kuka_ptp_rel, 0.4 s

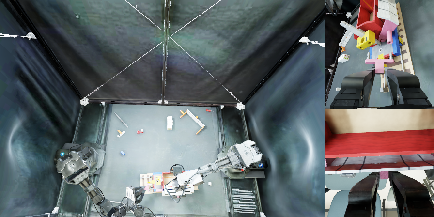R joints 20 13 8 17 65 100, -207 -96 123, -27 -2 -96, 7 -100 1, 12. L joints -51 19 22 64 70 -74, -175 95 111, 54 -65 -53, -73 -6 -68, 15. Camera -229 15 1235, 45 -1 -89, 2 -100 2

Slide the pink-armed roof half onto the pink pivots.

R: PTP_REL {A1 -0.13, A2 0.04, A3 0.22, A4 0.20, A5 -0.51, A6 -0.06}
R: GRIP(0.0)
L: GRIP(0.0)
